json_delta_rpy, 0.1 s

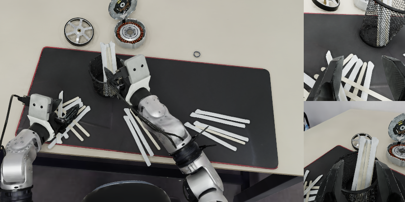R 425 6 136, 87 48 -15, 47 -88 -12, 44. L 365 133 63, 77 -52 -38, -47 -86 22, 50. Camera 0 1 861, 41 -9 -91, -10 -99 6

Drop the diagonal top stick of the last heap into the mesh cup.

{"right": {"position": {"x": -9.5, "y": -13.6, "z": 1.4}, "rotation": {"roll": -0.6, "pitch": -0.1, "yaw": -1.4}, "grip": 1.00}, "left": {"position": {"x": -1.3, "y": 4.6, "z": -3.1}, "rotation": {"roll": 3.1, "pitch": 5.9, "yaw": 2.4}, "grip": 0.54}}
